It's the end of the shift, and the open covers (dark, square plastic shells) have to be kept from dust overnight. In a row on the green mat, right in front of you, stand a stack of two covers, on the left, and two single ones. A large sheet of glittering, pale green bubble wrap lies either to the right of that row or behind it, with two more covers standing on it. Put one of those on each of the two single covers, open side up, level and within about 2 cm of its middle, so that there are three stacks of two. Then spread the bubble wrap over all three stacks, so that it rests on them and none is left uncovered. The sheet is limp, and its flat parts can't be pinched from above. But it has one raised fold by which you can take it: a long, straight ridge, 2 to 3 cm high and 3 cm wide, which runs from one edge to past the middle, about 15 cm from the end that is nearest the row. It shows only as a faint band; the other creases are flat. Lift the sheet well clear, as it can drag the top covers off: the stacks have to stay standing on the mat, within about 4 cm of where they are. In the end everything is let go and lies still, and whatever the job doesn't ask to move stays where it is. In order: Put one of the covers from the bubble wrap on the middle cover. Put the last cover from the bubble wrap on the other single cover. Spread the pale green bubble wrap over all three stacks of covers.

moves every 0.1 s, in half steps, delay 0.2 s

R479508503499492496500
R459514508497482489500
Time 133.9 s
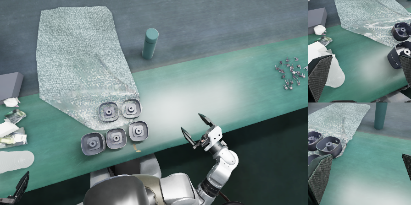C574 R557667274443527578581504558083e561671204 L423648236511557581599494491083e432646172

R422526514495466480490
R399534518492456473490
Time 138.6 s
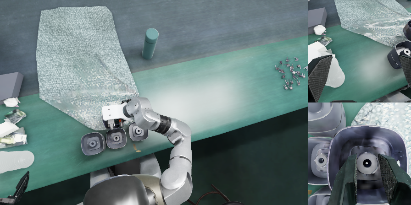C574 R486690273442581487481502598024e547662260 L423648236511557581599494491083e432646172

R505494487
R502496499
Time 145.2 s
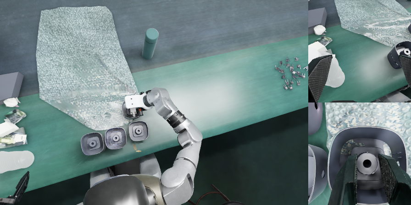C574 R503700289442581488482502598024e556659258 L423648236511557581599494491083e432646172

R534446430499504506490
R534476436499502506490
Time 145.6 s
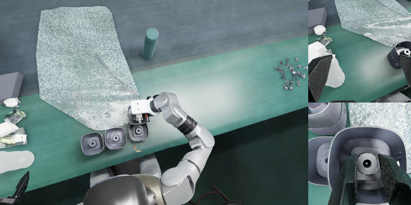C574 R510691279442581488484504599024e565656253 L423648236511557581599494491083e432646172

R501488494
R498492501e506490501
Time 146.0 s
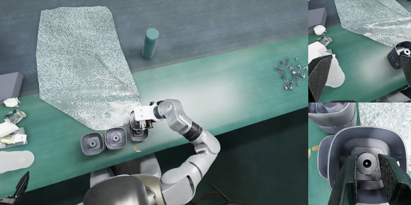C574 R510689277441580490485501599024e568655250 L423648236511557581599494491083e432646172

R498496500
hold
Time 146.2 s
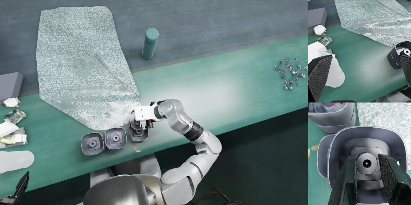C574 R510689277441580490485501599024e568655250 L423648236511557581599494491083e432646172

hold
hold
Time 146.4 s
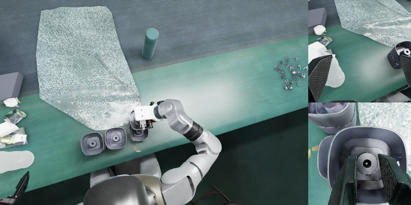C574 R510689276441580490485502599024e568655250 L423648236511557581599494491083e432646172

hold
R499500479
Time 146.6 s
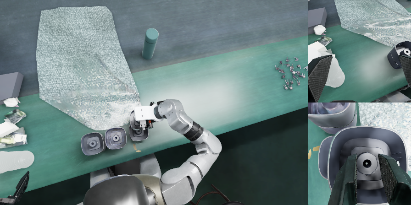C574 R510689276441580489485502599024e568655250 L423648236511557581599494491083e432646172

R497502454500498500490
R494508439
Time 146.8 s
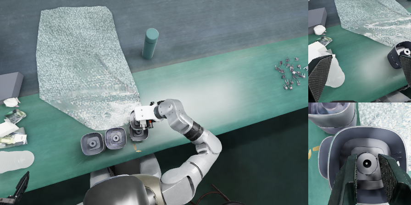C574 R510689276440580490485501599024e568655249 L423648236511557581599494491083e432646172

R493510443500496500490
R495520462
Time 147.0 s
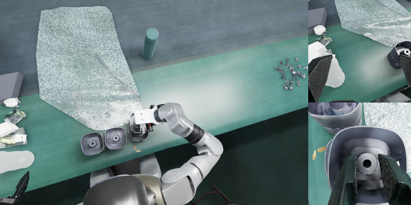C574 R510689271440580489484502599024e570655247 L423648236511557581599494491083e432646172

R497528479
R500522492
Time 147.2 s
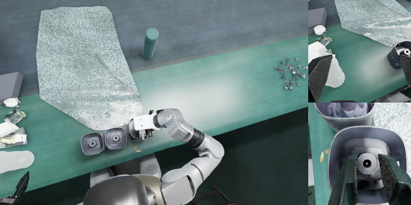C574 R509690267440580489484501599024e570656245 L423648236511557581599494491083e432646172

R501514496
R501508496500498498514
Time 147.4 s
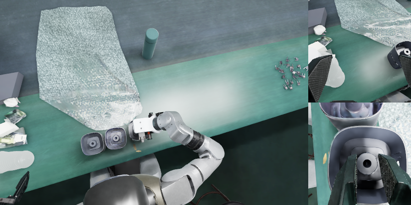C574 R509692266440579489483502599024e571657244 L423648236511557581599494491083e432646172

R501508496500500498513
R501506496500500498511
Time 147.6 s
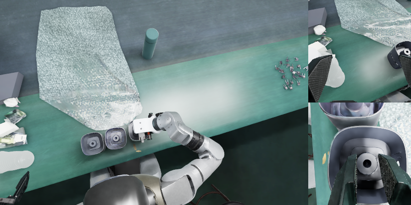C574 R509692266440579489483502599025e571657244 L423648236511557581599494491083e432646172

R501506496
R501506496
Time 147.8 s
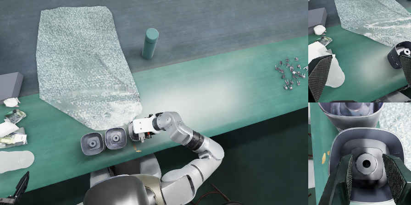C574 R509692266440579489483501599035e571657244 L423648236511557581599494491083e432646172

R501504496
hold
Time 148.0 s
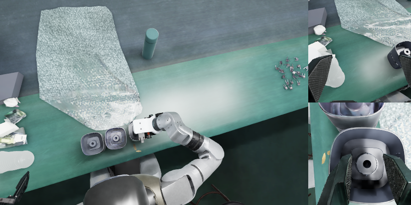C574 R509693266440579489483501599036e571657244 L423648236511557581599494491083e432646172

R500480498
R500458500
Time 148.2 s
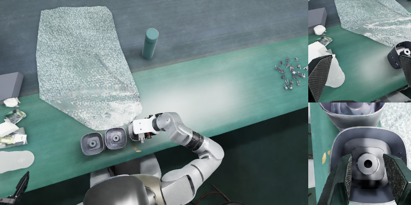C574 R509693266440580489483501599036e570657244 L423648236511557581599494491083e432646172

R487428518503502505500
R472412528506506508500
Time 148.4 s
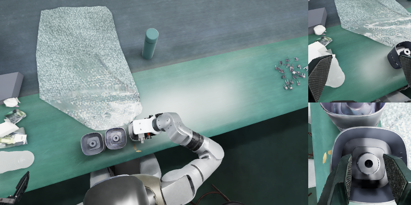C574 R509691266441580490484500599036e570656245 L423648236511557581599494491083e432646172

R444442560508508510506
R425478580506510510506
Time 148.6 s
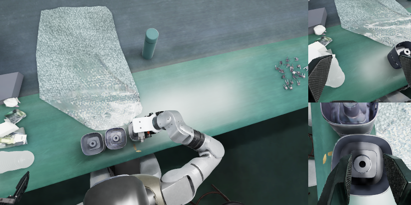C574 R507683269439579493484496599036e568655249 L423648236511557581599494491083e432646172

R415524595504512507509
R420544602507514504506
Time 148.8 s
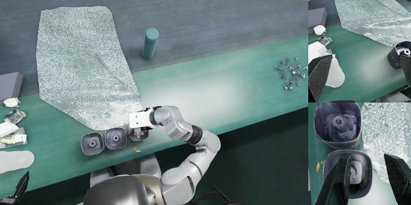C574 R500679275435576495485494599041e563655255 L423648236511557581599494491083e432646172

R420558602509512504508
R420558606513510505505
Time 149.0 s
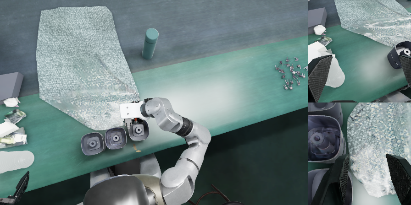C574 R492682283433574499490493599046e556656259 L423648236511557581599494491083e432646172

R429556598513510505507
R437548590514508503500
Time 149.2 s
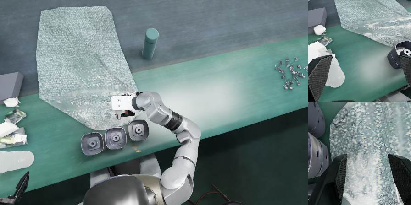C574 R484687291432573502493490599050e548658262 L423648236511557581599494491083e432646172

R455534567512506503500
R469522550510504502500
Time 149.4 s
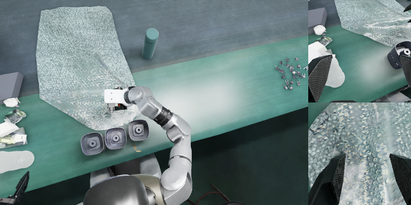C574 R478692298431572506496487599054e541659264 L423648236511557581599494491083e432646172

R487506528506502501500
R490496514
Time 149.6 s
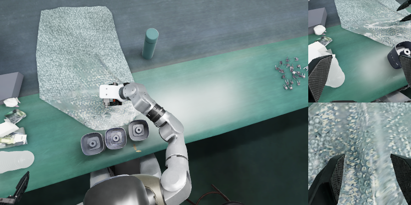C574 R475696303431572509498485599054e537659264 L423648236511557581599494491083e432646172

R494490507
R493488504
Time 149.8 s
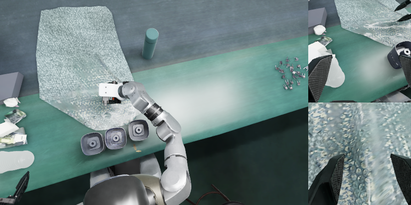C574 R475697304431572510498485599054e535659264 L423648236511557581599494491083e432646172

R491486504
R491486504
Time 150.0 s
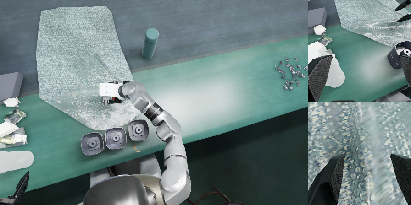C574 R475697304431572510498485599054e535659265 L423648236511557581599494491083e432646172

R493490502
R496494501
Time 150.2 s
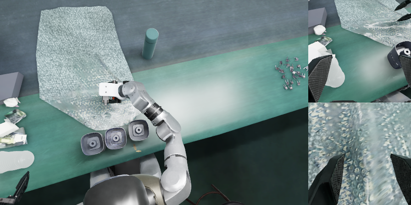C574 R475696305431571510498484599054e535659265 L423648236511557581599494491083e432646172

R498496500
hold
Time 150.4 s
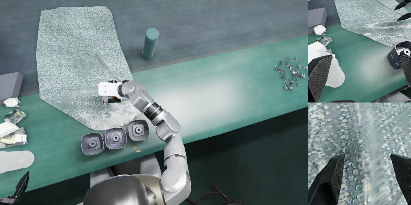C574 R474695305431571511498483599054e535658265 L423648236511557581599494491083e432646172

hold
hold
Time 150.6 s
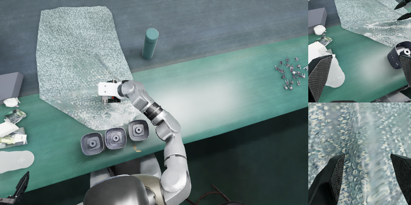C574 R474695305431571511497483598054e535658265 L423648236511557581599494491083e432646172

hold
R488516505
R479534511502500500500
R480550516502502499496
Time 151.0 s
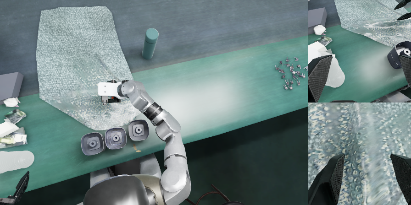C574 R474695305430571510497483598054e533658265 L423648236511557581599494491083e432646172

R486556515
R493552511502502499493
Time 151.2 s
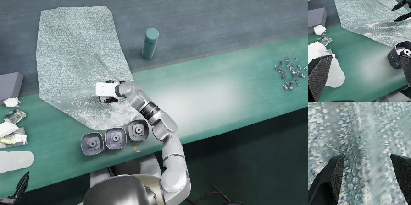C574 R470699305430570510497483598054e530658265 L423648236511557581599494491083e432646172

R500548508502500499495
R505534505502500499489
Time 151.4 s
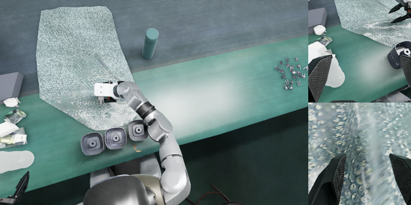C574 R469703306430570511498483598050e526658264 L423648236511557581599494491083e432646172

R505524503500500498491
R507514504500502498465
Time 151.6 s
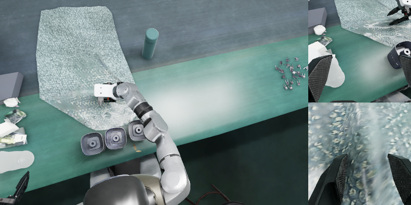C574 R469707306430571511497482598044e523657264 L423648236511557581599494491083e432646172

R504508501500500500470
R506504501500500500482
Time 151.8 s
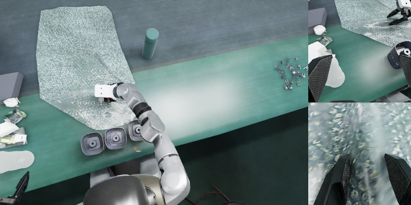C574 R469708307430571511498482598027e520656264 L423648236511557581599494491083e432646172

R504504501500500498483
R504504501500500498483
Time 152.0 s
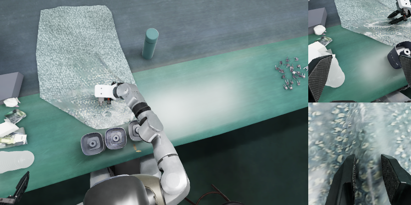C574 R469708307430570511498482598027e520655264 L423648236511557581599494491083e432646172

R504504501500500498483
R502482499
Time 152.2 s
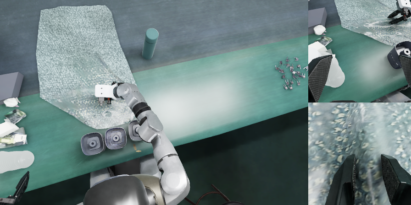C574 R469708307430570512498482598027e519655264 L423648236511557581599494491083e432646172

R503462497
R500422484484496498490
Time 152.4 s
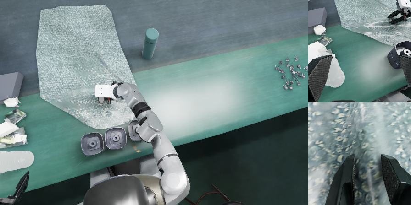C574 R470707308430571512499481598027e522656264 L423648236511557581599494491083e432646172

R495394472466496498490
R505378462450498496490
